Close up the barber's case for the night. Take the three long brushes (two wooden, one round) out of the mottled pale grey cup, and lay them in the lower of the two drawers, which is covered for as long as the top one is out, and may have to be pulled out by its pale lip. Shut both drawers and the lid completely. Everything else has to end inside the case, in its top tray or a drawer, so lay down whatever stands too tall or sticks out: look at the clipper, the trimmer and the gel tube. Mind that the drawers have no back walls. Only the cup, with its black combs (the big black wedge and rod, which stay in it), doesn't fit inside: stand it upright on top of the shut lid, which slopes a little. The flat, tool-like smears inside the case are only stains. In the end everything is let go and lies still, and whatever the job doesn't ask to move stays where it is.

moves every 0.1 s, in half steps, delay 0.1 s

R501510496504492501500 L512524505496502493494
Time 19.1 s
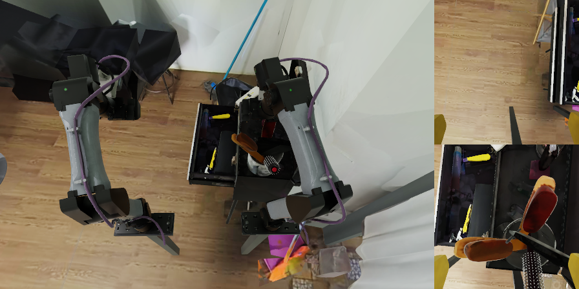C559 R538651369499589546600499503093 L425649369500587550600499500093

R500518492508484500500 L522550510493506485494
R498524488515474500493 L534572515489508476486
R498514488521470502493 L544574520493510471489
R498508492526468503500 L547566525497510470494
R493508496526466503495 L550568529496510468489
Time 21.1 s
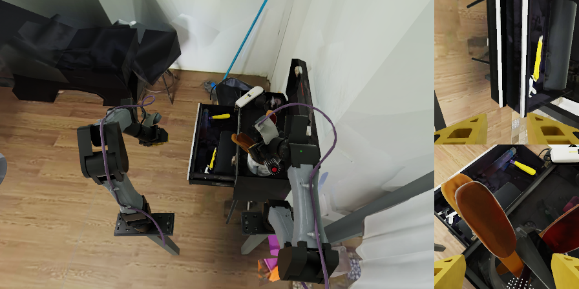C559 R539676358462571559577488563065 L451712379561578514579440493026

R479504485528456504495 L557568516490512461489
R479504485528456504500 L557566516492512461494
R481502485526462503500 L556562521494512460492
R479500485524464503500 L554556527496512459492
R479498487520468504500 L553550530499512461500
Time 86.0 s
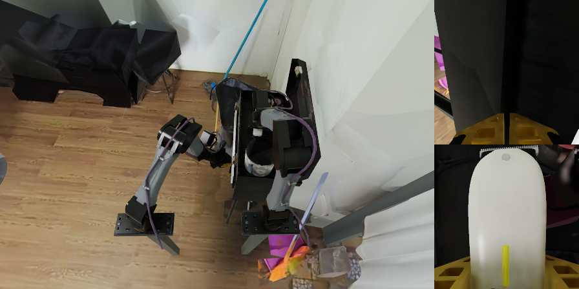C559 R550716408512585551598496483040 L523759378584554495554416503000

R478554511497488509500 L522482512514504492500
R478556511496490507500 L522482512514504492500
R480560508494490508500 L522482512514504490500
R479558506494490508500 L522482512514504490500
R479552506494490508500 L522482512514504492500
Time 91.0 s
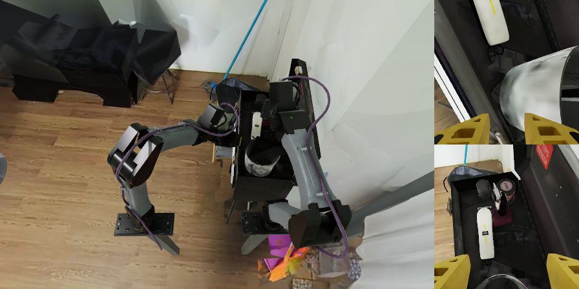C559 R556658380523565572596498471058 L525701375571568520568443453024

R540436413517508501500 L471462509530486545500
R551450420515506500505 L474470510530486545500
R557460424514502498505 L478466511534486542500
R558468430515496495500 L485464513535486540500
R552482438513492494500 L484470517533486540507
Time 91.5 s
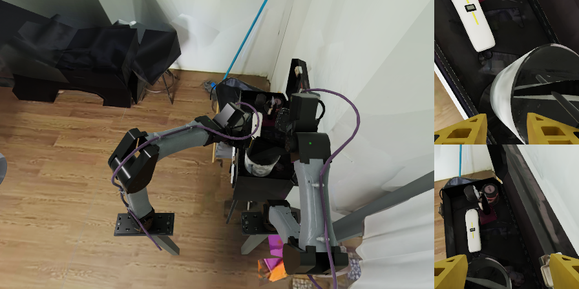C559 R567649364529559575593501463062 L531693371558576530575465444027

R539496450510486493500 L479480521531486539507
R523504466506480494500 L475492526526484538500
R512504478506478494500 L469506528523484535500
R500502487507476496500 L465510529520484532500
R495496489508478493500 L463506530519486528500
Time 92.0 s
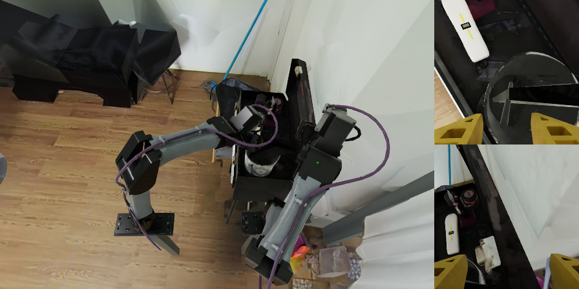C559 R580648353533556576591501459062 L537687368548578540578482441033

R491494492510480493500 L466502531518486524500
R493494492508482493500 L468498533517488522500
R494494494508486493500 L468500533515488523500
R496494493508488493500 L468500533515488523500
R496494495508488493500 L468502531515488521500
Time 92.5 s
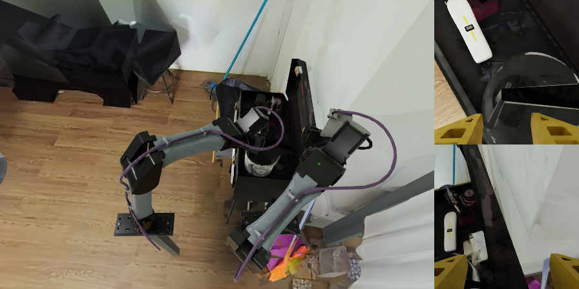C559 R582648350530554579593501464062 L538687367543579544580489441033

R500496492507490496500 L467502529515488521500
R494496495507490496500 L466504531512488519500
R489498499505490496500 L464504534512488517500
R487498504505490496500 L460504535511488515500
R489500503503492497500 L460504533511490515500
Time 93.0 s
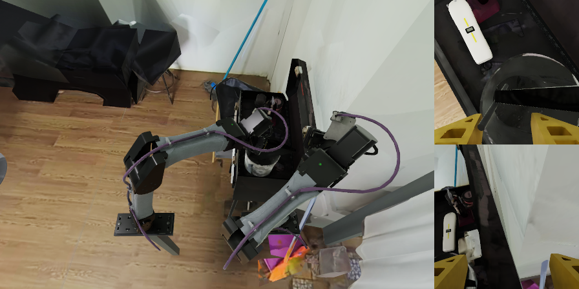C559 R583648349529552580594501465062 L539686367541579546580493441033

R490500503503494497500 L460504533511490515500
R492500502503494497500 L462504532511490515500
R492498500503496497500 L465504529510490512500
R494494500 L474502525507492508500
R498492499 L479502519504494507500
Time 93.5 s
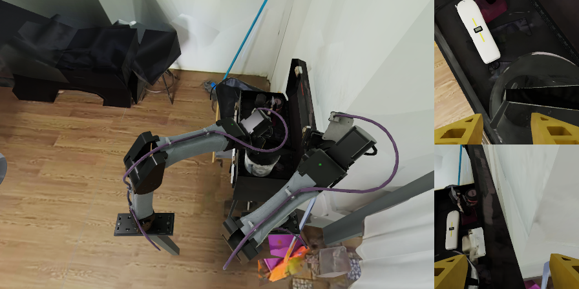C559 R582649349527552581595501468062 L537686368537579549581498442033

R500494500 L485502513503496503500
R502496501 L493502504
R502496501
R502496501
R502498501
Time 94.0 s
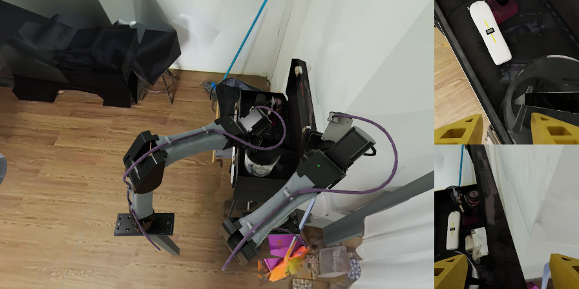C559 R582648349527551582595500469062 L535686371533579551582502443033

R504498501
R504498501
L504496499
L504494501
L504494501
L504494501
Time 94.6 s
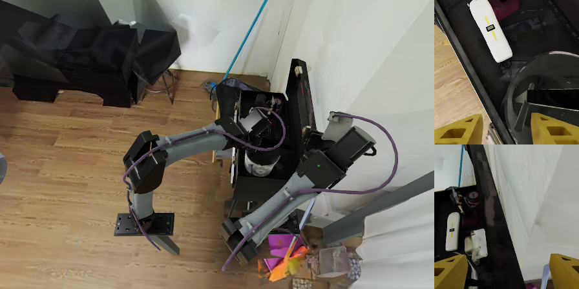C559 R582648349527550582595500469062 L534687370533580551582502443033

L509514510
L514534519
L516552526
L519570528
L517576520
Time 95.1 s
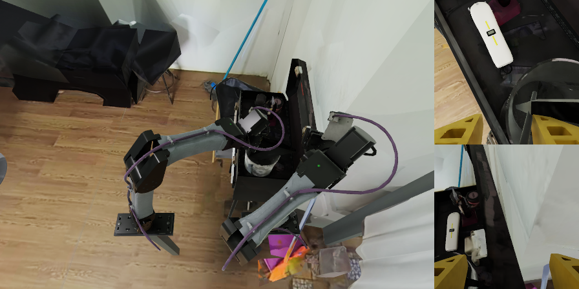C559 R582648349527550582595500469062 L535690373534578553583501444033

L516570510
L514556504
L516548504
L513538502
L511532501
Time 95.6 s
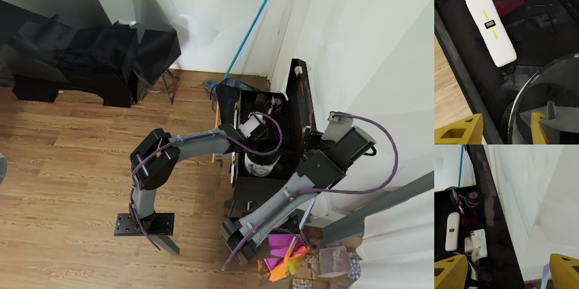C559 R582648349527550582595500469062 L536699375533578553583502445033

L508526500
L508522500
L506524498494502502500
L506524498495502504500
L506520498495502504466
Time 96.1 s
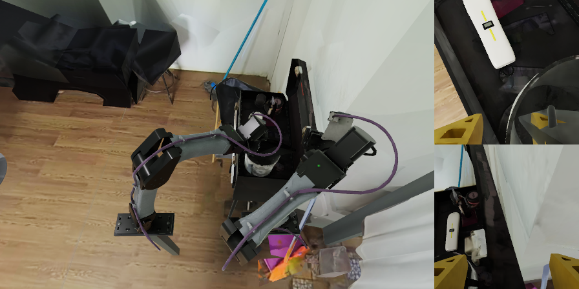C559 R582648349527550582595500469062 L537701375534578553583501444033

L504512499496502501466
L504498499498502499487
L501498502500500500495
L501498502500500500495
L500498500501500502495
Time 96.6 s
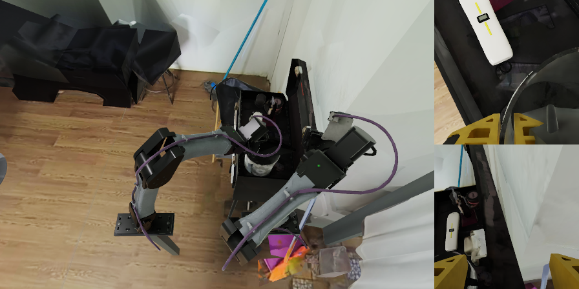C559 R582648349527550582595500468062 L537703375534579551582501443006

L500470500
L498444501
L496414501
L492394502
L494376502
L495362504505496494496
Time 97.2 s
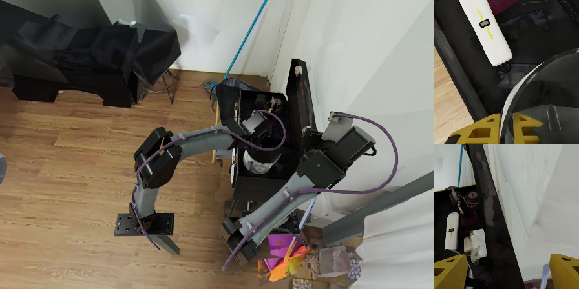C559 R582648349527550582595500468062 L537696375532581548582502442005

L469370501504496493496
L439384498505496494496
L408412494
L397416490504498493496
L404424485507500489496
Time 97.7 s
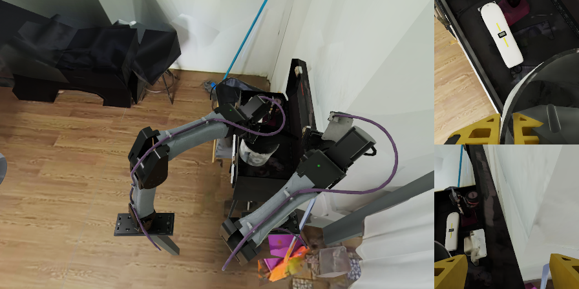C559 R582648349528550582595500468062 L530682377529582549583504444005

L409436484507504488496
L416446484507504488496
L421450486507504488496
L421446488509504487496
L421444488508506485496
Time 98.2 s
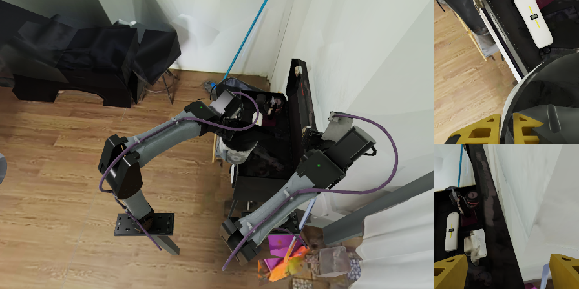C559 R582648349528550582595500468062 L510679376527583549584504446005

L423446486508506485496
L423448486509506487496
L424452483507506488496
L425458481507508489496
L423460479507508489496
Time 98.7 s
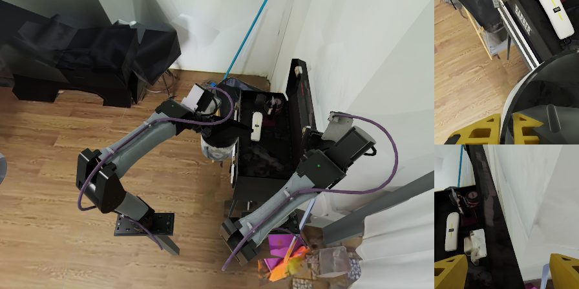C559 R582648349528550582595500468062 L492675377528582550585503447005

L422462478505508490496
L428462478505510490496
L432464477507510489496
L442468476505512490496
L453470475505512490496
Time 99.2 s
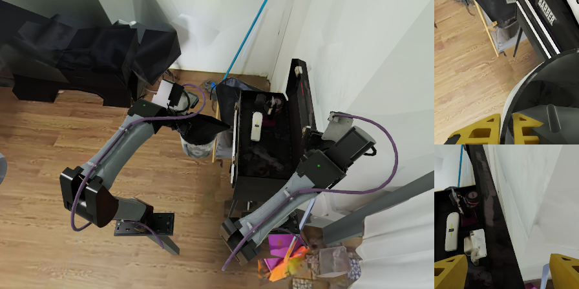C559 R582648349528550582595500468062 L474672377528582550586502448005

L465470475505512490496
L482472476507512489496
L489474476507512489496
L491474478507510489496
L491474478507508489496
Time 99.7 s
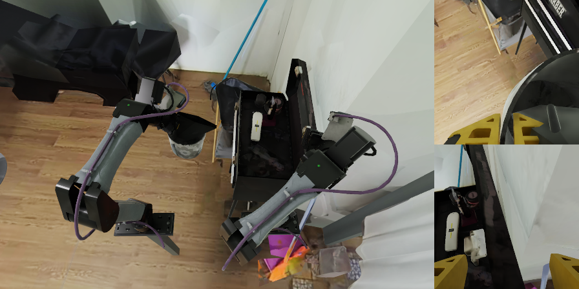C559 R582648349528550582595500468062 L465671377529582549585502447005

L494474479508508491496
L496474478508508491496
L496474478507508489496
L494474479507506489496
L500474479507506489496
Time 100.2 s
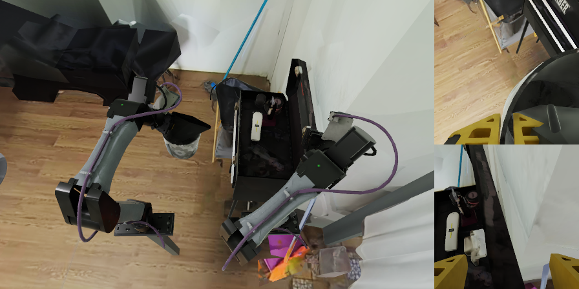C559 R582648349528550582595500468062 L461671376530582549584502446005

L508474479507506489496
L513474479507506489496
L513474481507506489496
L513474481508506491496
L513474481508504491496
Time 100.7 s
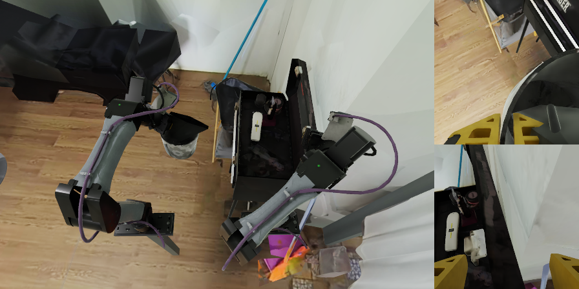C559 R582648349528550582595500468062 L460670376531582549584501445005

L510478484506504492496
L509488489504502493496
L507500496
L502506499
L501502504
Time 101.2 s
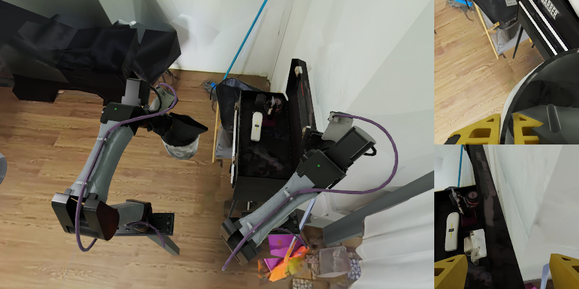C559 R582648349528550582595500468062 L461667373535579551583500444005

L501498504
L499498504
L499498504
L499498504
L499498504
L499498504
L499498504
L499498504
R477494513502502499500 L499498504
R456490526503504497500 L499498504
R436484538507506496500 L501498504
R448478537511518495500 L501498504
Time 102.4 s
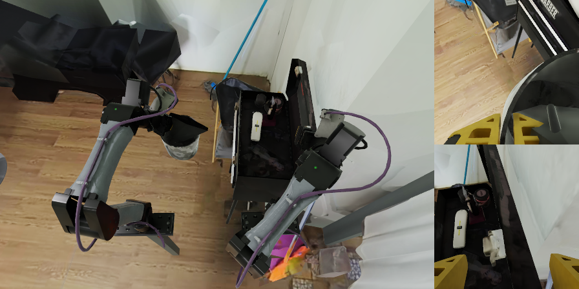C559 R574648353522551583597499475062 L461667373535579550583499444005

R471476534511532497500
R481480535513540496500
R483482541515544495500
R483486547515542493500
R487502554515542493500
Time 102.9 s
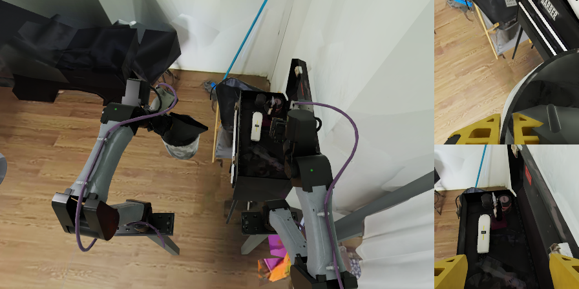C559 R557647360520548585598497478062 L461667374535579551583499444005

R492516555517540493500
R490524555519534494500
R494534556520526496500
R501538558520520498500
R503540558520516498500
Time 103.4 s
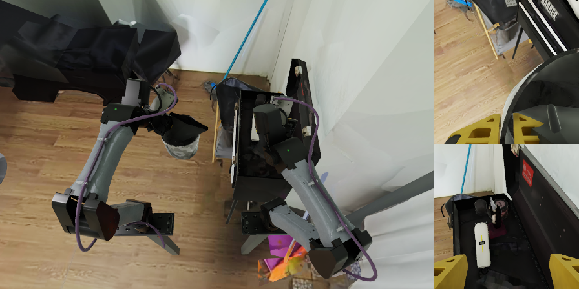C559 R552655370534544583593493465062 L461667374535579551583499444005

R504540561520512498500
R509542564520512498500
R512542561518510497500
R510544562517508495500
R508542562518506497500
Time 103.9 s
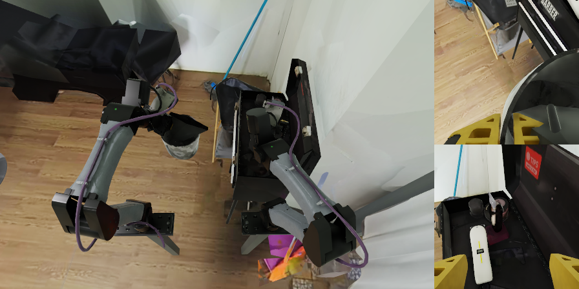C559 R552671381540541582591493459062 L461667374535579551583499444005

R506542563518504497500
R506544563518502497500
R503544564518500497500
R501544565518500497500
R500540563518498499500
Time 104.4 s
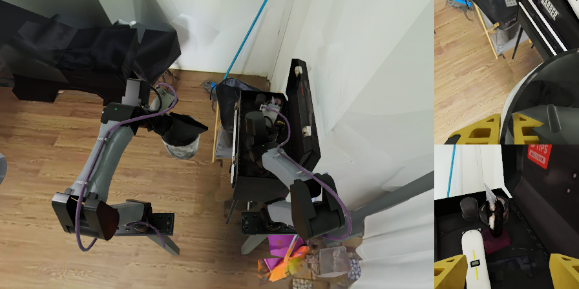C559 R554685391544537582589492455062 L462667374535579551583499444005

R500534556518498499500
R500524550516498499500
R498516542516498499500
R498510534512498498500
R498510528510498499500
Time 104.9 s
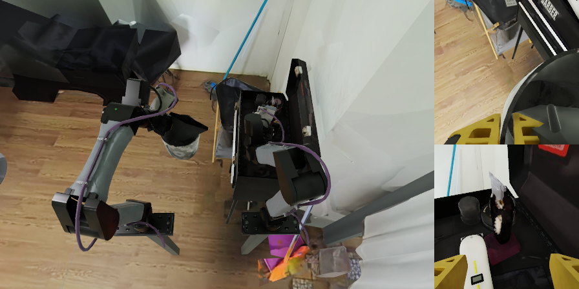C559 R555695399545532583589494454062 L462667374535579551583499444005

R499510523508498498500
R500512521
R501514518
R501514518
R501514518
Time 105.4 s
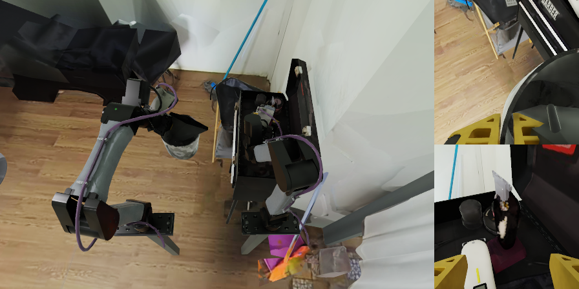C559 R555697402545529584589496454062 L461667374535579551583499444005

R499514519
R498508515
R498502513
R497498511
R497498511
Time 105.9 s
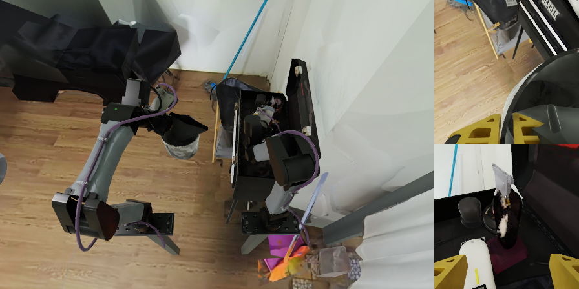C559 R555699403545529584589496454062 L461667374535579551583499444005

R499500511
R499500511
R499500511
R498498509
R498494507
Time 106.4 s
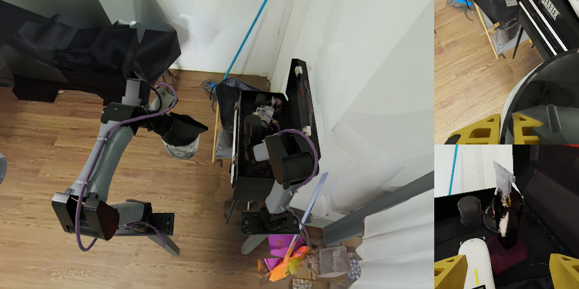C559 R555700404545529585589495455062 L461667374535579551583499444005

R498492507
R499494504
hold
hold
hold
